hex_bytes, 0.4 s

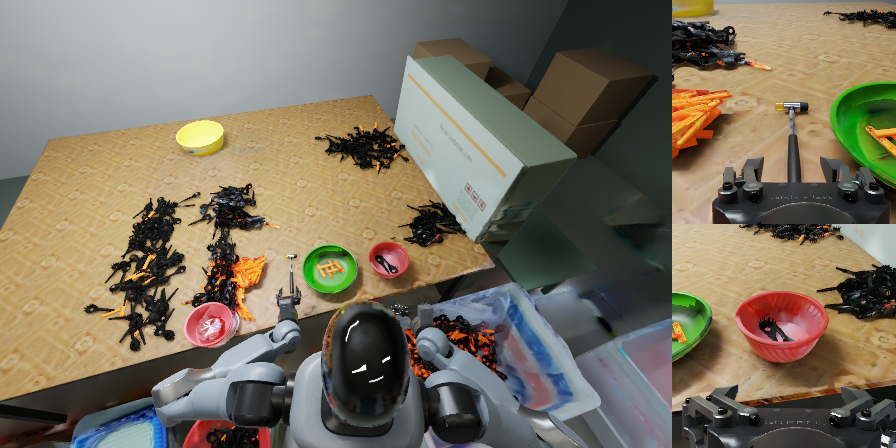R 290 1102 506, -5 60 80, 100 -2 8, 103. L -193 1176 584, -12 50 86, 99 0 14, 59. Camera 1251, 1 78 63, 100 -1 0

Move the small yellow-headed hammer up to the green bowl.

8008008008008008000008DD80368D8008008006BD
